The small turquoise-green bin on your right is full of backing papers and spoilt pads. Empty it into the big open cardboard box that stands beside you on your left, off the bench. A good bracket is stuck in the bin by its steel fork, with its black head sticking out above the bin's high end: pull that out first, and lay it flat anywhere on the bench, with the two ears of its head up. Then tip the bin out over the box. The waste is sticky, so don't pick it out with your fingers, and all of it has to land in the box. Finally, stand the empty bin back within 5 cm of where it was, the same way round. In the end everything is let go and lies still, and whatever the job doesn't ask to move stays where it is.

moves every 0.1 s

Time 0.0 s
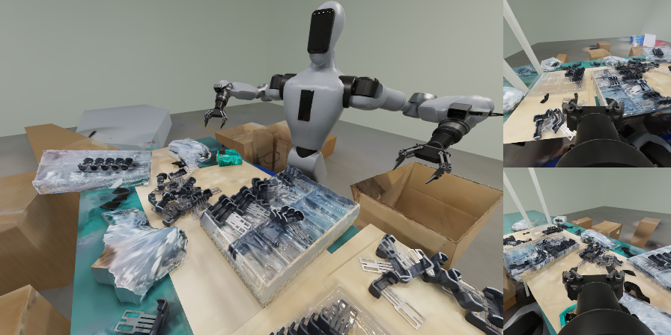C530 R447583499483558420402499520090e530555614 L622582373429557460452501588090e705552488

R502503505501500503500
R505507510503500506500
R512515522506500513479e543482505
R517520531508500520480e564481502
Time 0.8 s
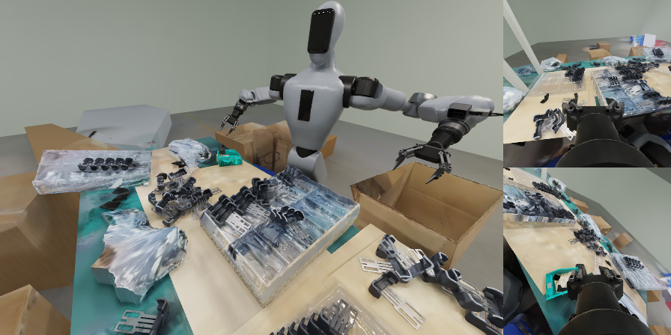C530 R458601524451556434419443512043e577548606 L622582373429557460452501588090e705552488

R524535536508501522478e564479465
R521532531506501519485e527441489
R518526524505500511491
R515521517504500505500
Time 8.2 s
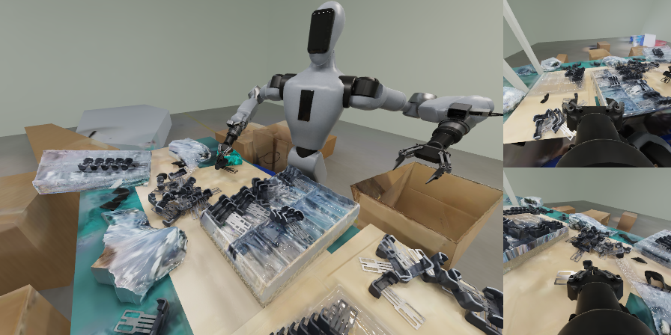C530 R452629476459561432411489544005e512558609 L622582373429557460452501588090e705552488

R501544485498507485497
R499531491499504491497
R500520496500501496497e487504493
R499511499e490498497
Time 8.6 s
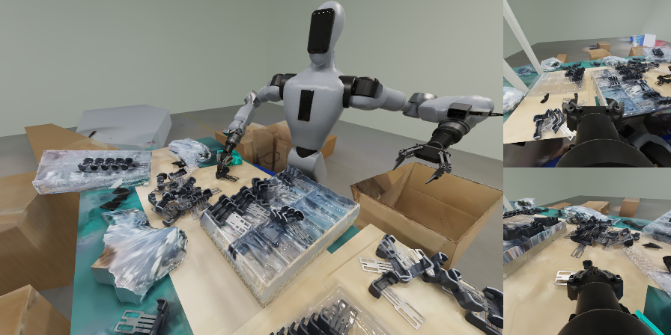C530 R452640472463564433412500548005e506564605 L622582373429557460452501588090e705552488

R499507500
R499503500
hold
hold
hold
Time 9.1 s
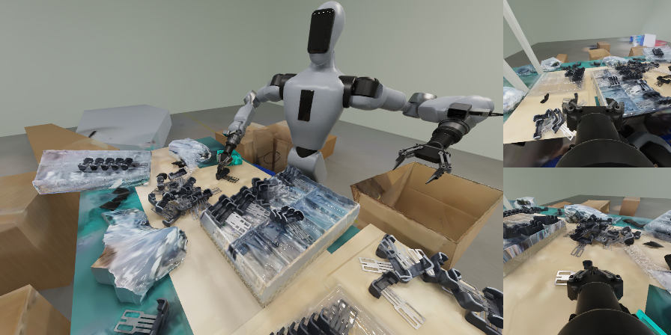C530 R452641472464565433412501548005e505564605 L622582373429557460452501588090e705552488

R499500500500500500525
R499500500500500500525
R499500500500500500519
R499500500500500500505
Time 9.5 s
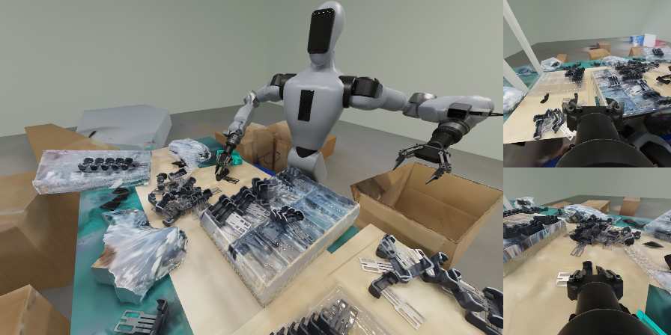C530 R452641472464565433412500548028e505563605 L622582373429557460452501588090e705552488

hold
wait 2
R502493504
R504485508
R509475517498504502500
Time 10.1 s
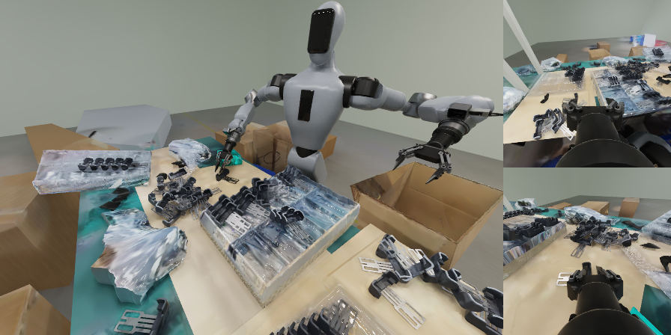C530 R452638474463564433412500548029e507562606 L622582373429557460452501588090e705552488

R511468524496508504500
R511471531491517508500
R508475534487524513500
R515485539487525510500
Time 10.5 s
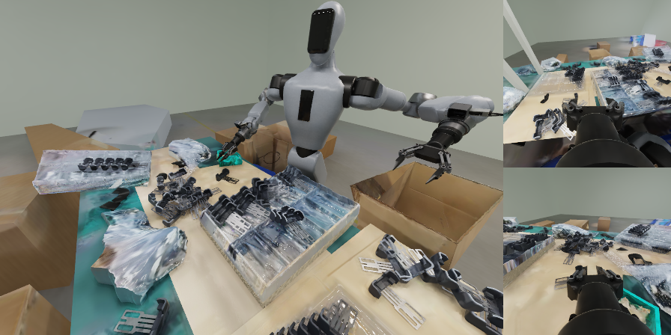C530 R454625488436546439430496571029e536560612 L622582373429557460452501588090e705552488

R515488540488524508500
R514493546492523505500
R515497550495522501500
R514500555499520498500
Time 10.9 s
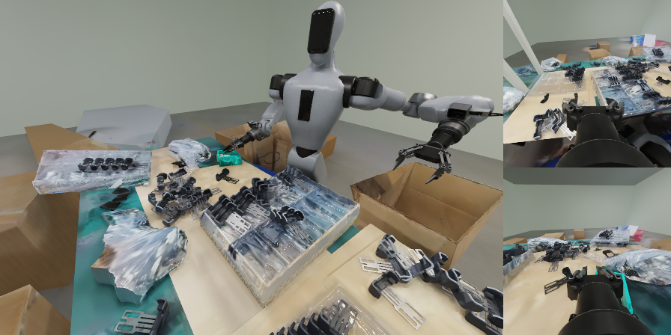C530 R458621505417535457454500589029e560557611 L622582373429557460452501588090e705552488

R515503559501518496500
R513503555502515496500e516460502
R512504550502513495500e502461505
R509502532502508496500
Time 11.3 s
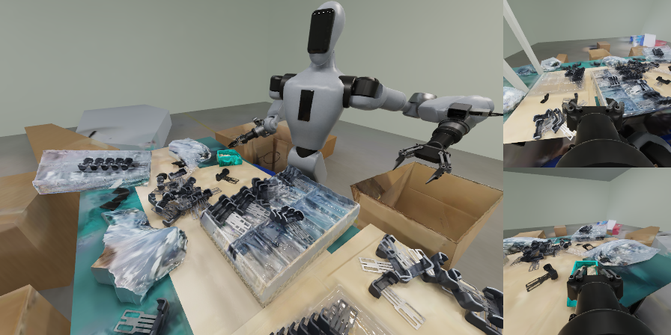C530 R463623529411541478477501597029e569542611 L622582373429557460452501588090e705552488

R505501521501506498500
R502499510500503499500e493491503
R501500504e489493504
hold
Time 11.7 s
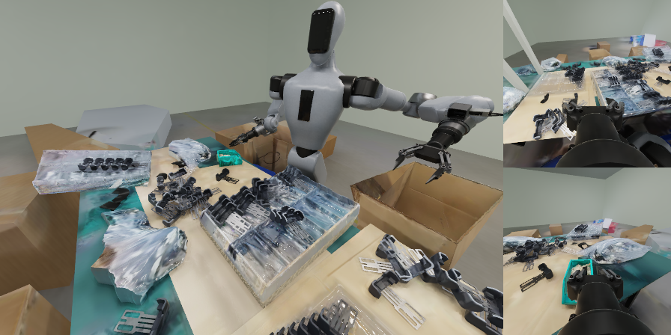C530 R464623533411542482480501598029e568539611 L622582373429557460452501588090e705552488

hold
hold
R501507500
R501514500
R498519500
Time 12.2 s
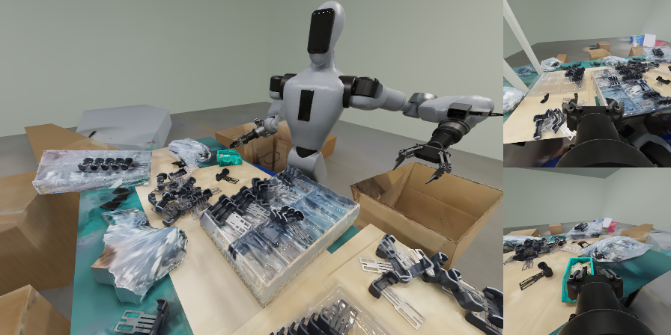C530 R464626533411543482481501598029e567541611 L622582373429557460452501588090e705552488

R495522500e483518504
R493520499e481517504
R494518498
R496512500
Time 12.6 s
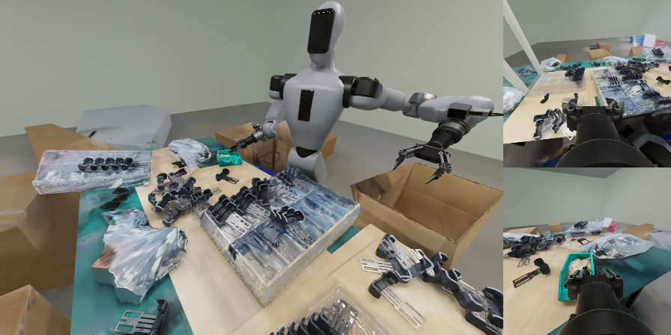C530 R461633533411542482480501598029e562548612 L622582373429557460452501588090e705552488

R497508500
R499504500500500500472
R500502500500500500472
R500501500500500500483
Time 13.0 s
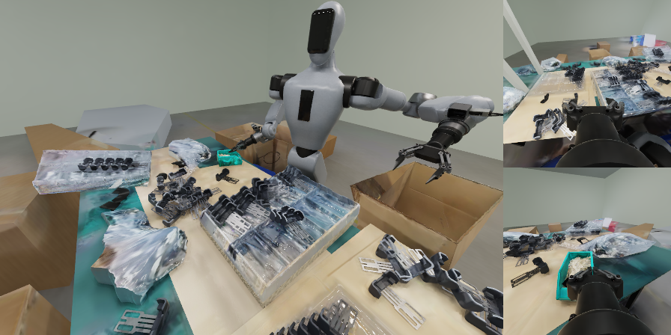C530 R461634533411542482480501598003e562549612 L622582373429557460452501588090e705552488

hold
hold
hold
R500490499500499500499
R500480499
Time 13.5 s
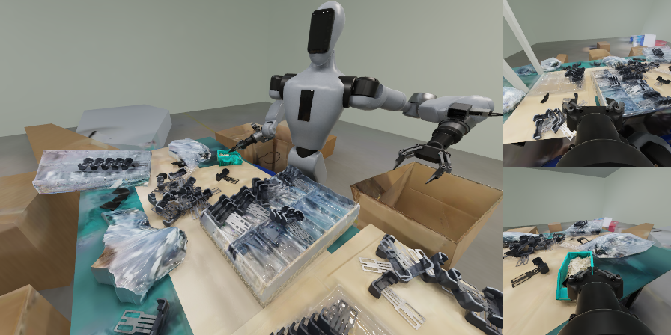C530 R461633533411543482480501598003e561546613 L622582373429557460452501588090e705552488

R495469490500489500499
R490464481500480501499
R490469485501483502499
R493479490501489501499
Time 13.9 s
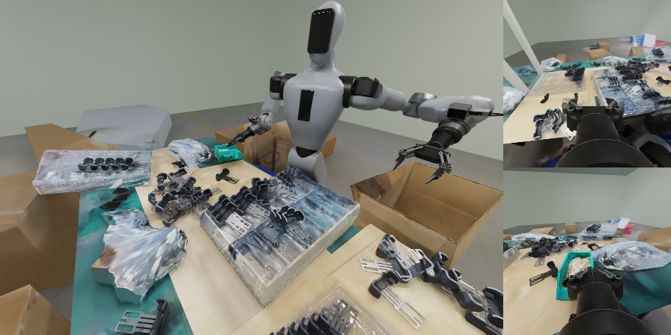C530 R459622527417543464460501592003e553531615 L622582373429557460452501588090e705552488

R496489494500494500499
R498494497e504498499
R500498499e507503499
R499498499
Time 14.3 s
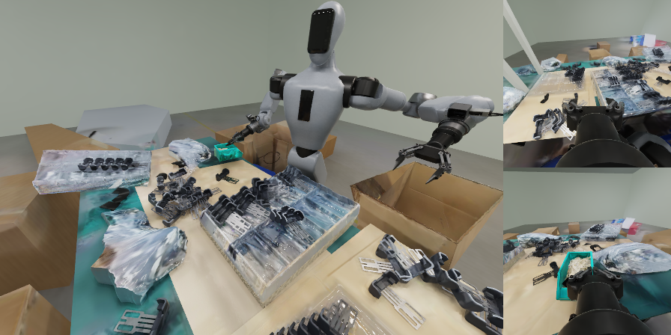C530 R458620527419543461457501590003e553528615 L622582373429557460452501588090e705552488

R499497498
R500498499
R500498499
R500498499
R500498499
R500498499
R500498499
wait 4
R501498495500498500499 L495500499
R501497490500496500499 L491500499
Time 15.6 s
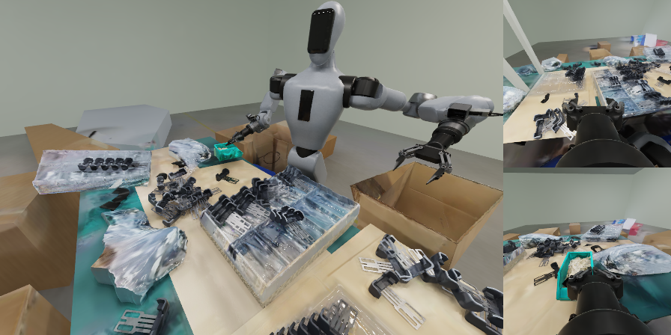C530 R458619525419542459455501590003e553527615 L621582373429558460451501587090e706552487

R503493477500490500499 L478500498e506483489
R505490466500485500499e495499501 L469501497e508479482
R506485454500479500499e491501501 L456504498501501499490
R505480447500476501499 L448503496501500500490
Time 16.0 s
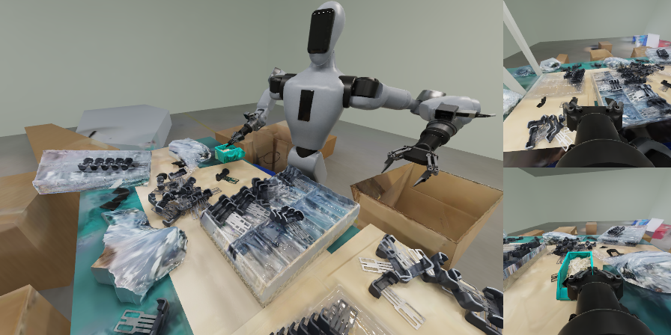C530 R461615509432543440434501575003e548527616 L608582370430558458450501586085e708548477

R506477441500474501499 L440501496500501501487e505490450
R508478439500473501499e464514502 L438501496500501501493e503481443
R508478438500472501499e461524500 L439505499500501499490
R505477438499473501499 L440504499500501499493
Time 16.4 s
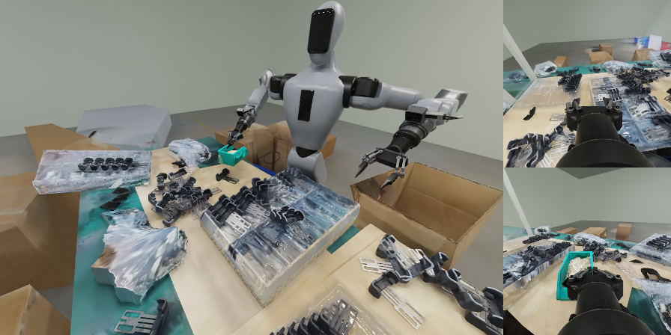C530 R466607484462543418410501543003e530531616 L583583366430557457448501586072e707543454

R505479438499474501499 L440502502500501500490
R506482438499475501499 L442502504500501500493e480476432
R507485439499476501499 L443503511500501500490e475474435
R508487438499476501499 L445504514500501500493
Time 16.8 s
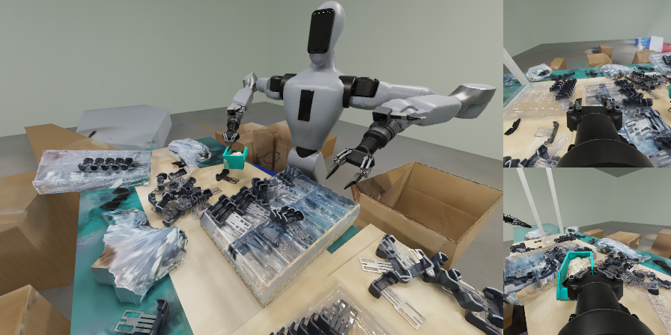C530 R471600458495542410400502506003e499537606 L560583367430556456447501585061e698536426

R509490438500477501499 L446504520501501500489
R509492438500478501499 L448504522501501499492
R510495438500480501499 L448504528500501499489
R510497437500481501499 L450504531500501500492
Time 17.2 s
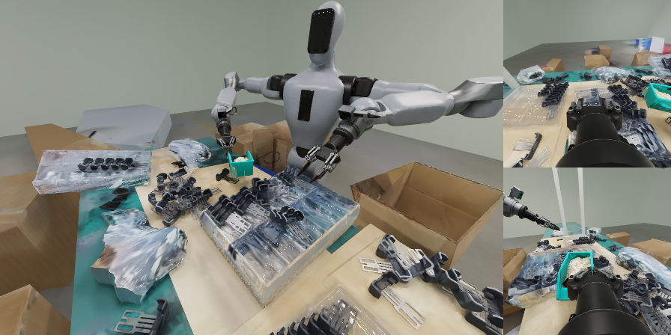C530 R478597432524542413403501474003e469534582 L539584376430556455446500584048e679529403

R512499439500481501499 L451505537500501500489
R510499440500482501499 L452503538500500500492
R506499450500485500499 L452502539500501500489
R503499458500488500499 L454502536500501500492
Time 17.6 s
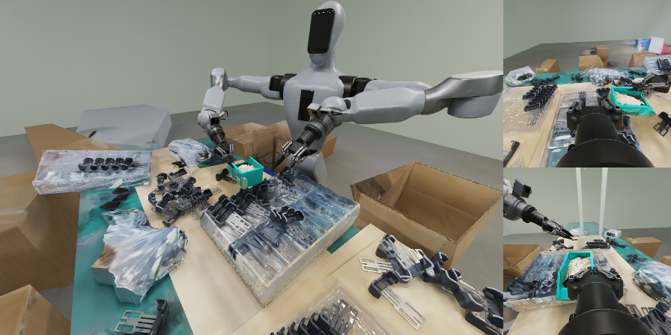C530 R484596411546542422414501450003e454528552 L519585390430556455446500584035e651525386

R499500472500493501499 L462502528500501500491
R498498481500496501499 L469501523500500500494
R498499492 L480501514
R498499496 L486500510
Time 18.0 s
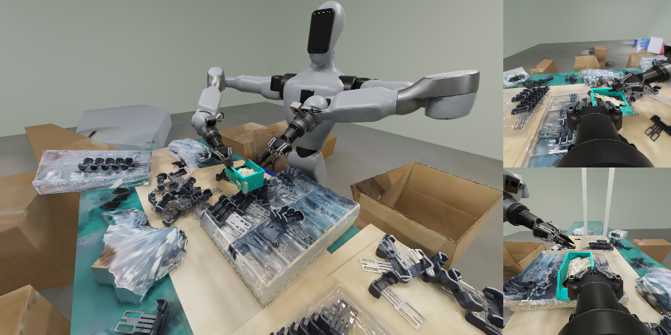C530 R484596405550543425417500445003e452527543 L509585399430556455446500584028e632524382

R498499499 L494500502
R499499499 L497500501
R499499498
R499499498
R499499499
R499499499
R499499498
R499499498
R499499499
R499498499
R499498498
R498499498
R498499498
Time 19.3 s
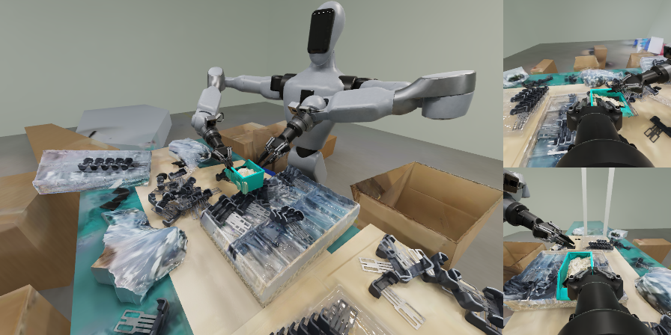C530 R484597405550543425417500445003e452527543 L507585399430556455446500584028e630525381

R499498498 L496505497
R500498499 L492510495
R500498499 L487519491
R499499498 L482525488
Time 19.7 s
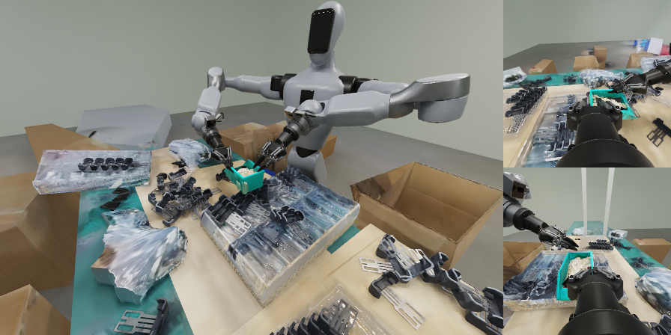C530 R484597405550543425417500445003e452527543 L503590397430556455446500584028e627527381

R499499498 L483523487
R499498499 L486517488
R499498499 L490511492
R499498498 L494507495
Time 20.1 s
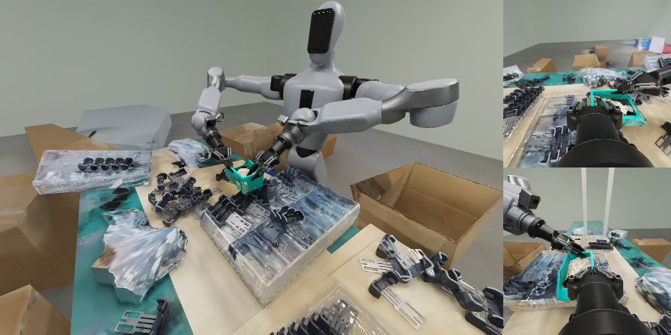C530 R484597405550543425417500445003e452527543 L497596393430556455446500584028e622530381

R499498498 L497504498500500500472
R499498499 L499502499500500500472
R499498499 L500501500500500500483
R499498498
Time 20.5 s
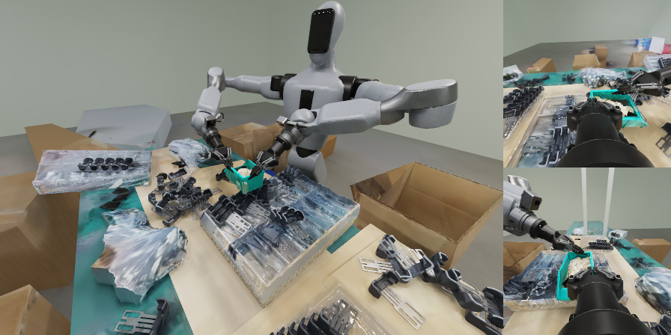C530 R484597405550543425417500445003e452527543 L497596393430556455445500584002e622530381

R499498498
R499498499
R499498499
R500499498
R499499498
R499498499
R499498499
R499498498
R499498498
R499498499
R500498499
R499498498
R499498498
R499498499
R499498499
R499498498499501499527
R499498498499501499527
R499500499500501500520
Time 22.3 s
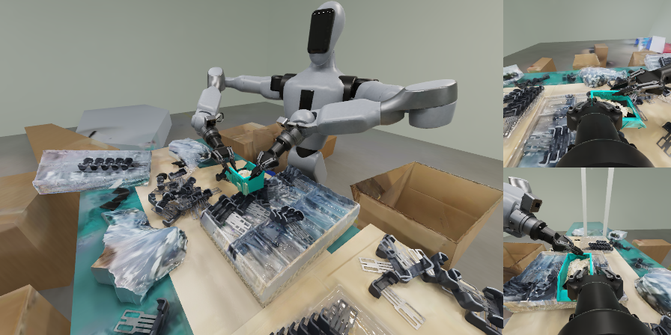C530 R484596404550542424416500445026e452527543 L497597393431556455445500584002e622530381

R499500500500500500505
hold
hold
R498500499
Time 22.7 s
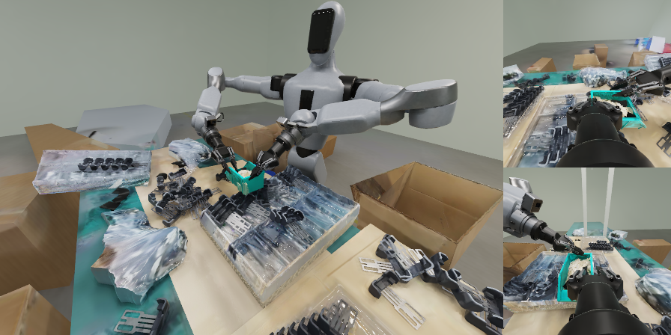C530 R484596405550542425417501445028e452527543 L497597393431556455445500584002e622530381

R497497501
R497494503
R493487508
R492481512
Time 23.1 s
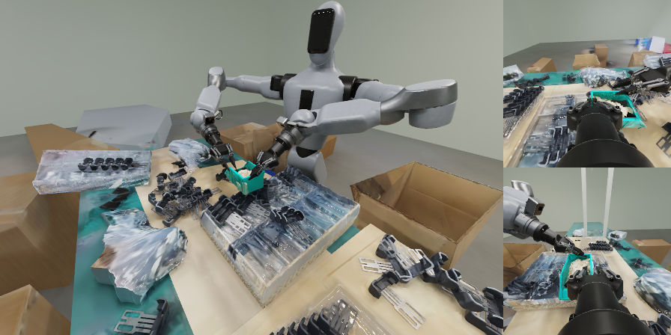C530 R482593407550542425417501445028e452526546 L497597393431556455445500584002e622530381

R490477513 L505500499
R491477513 L509500497
R494484509 L521499493
R496490505 L530498491
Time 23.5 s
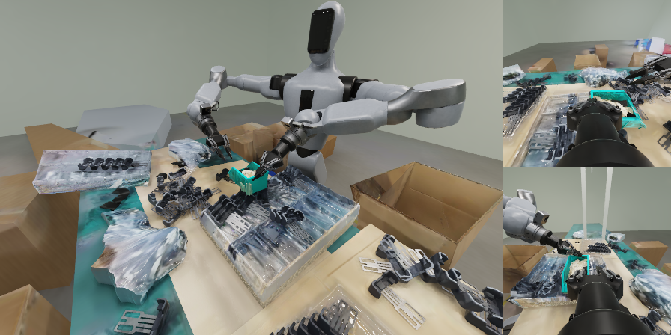C530 R479585411550542424416500445028e454525552 L501596391430556455445499584002e627530381

R499496503 L543497486
R499498501 L551497484500501500499
L561497480
L566497479500501499499
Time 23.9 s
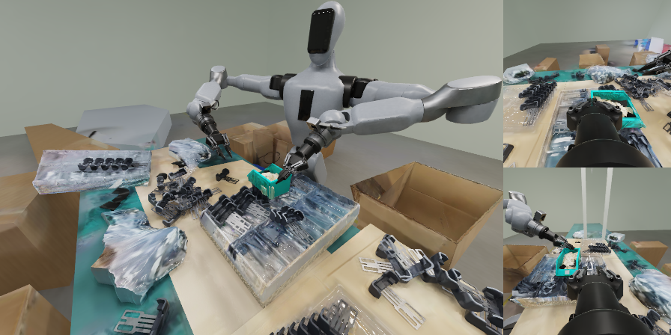C530 R479584412550542424416500445028e454525553 L521595383430555455446500584002e654528387

L567496479
L567495478
L567496480
L567496481500500501499
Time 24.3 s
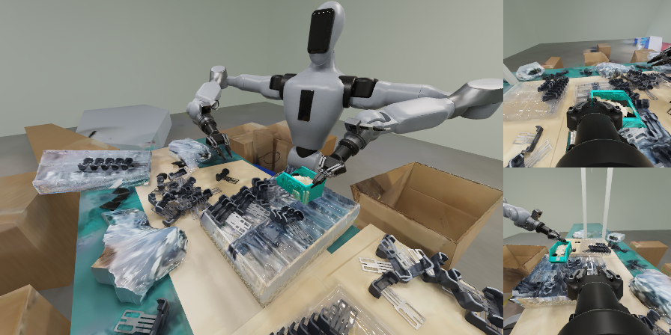C530 R479584412550542424416500445028e454525553 L551593374429556457448500586002e691533416

L566497485
L567498485
L567497488500497500499
L568499490500496500499
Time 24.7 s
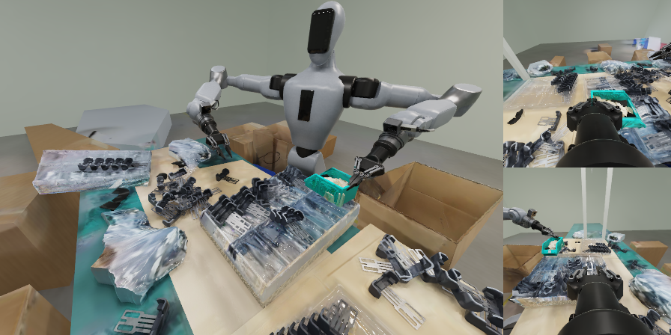C530 R479584412550542424416500445028e454525553 L578591370429555457448500586002e707538449

L567500495500497500499e512490570
L569501497500497499499e506482565
L570503501501496499499
L570503504501495500499
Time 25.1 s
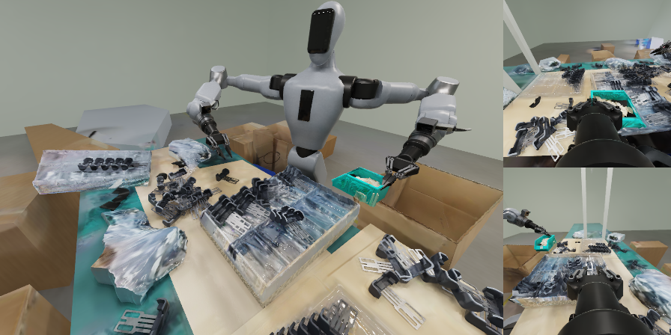C530 R479584412550542424416500445028e454525553 L605591370430555455446499584002e709534477

L569504508500495499499
L569505511500495499499
L569506516500496500499
L570507518500495500499e483503548
